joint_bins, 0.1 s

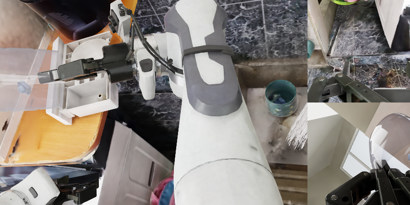R joints 16 0 5 -114 110 76 122, 389 221 854, -42 81 40, 38 56 -74, 5. L joints 2 -89 10 -167 9 105 3, 241 274 589, 46 1 -89, 1 100 2, 88. Camera 165 -197 1218, 39 41 -83, 17 -91 -37

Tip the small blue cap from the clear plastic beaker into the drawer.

128 130 128 124 133 123 123 1 128 128 128 128 128 128 128 255
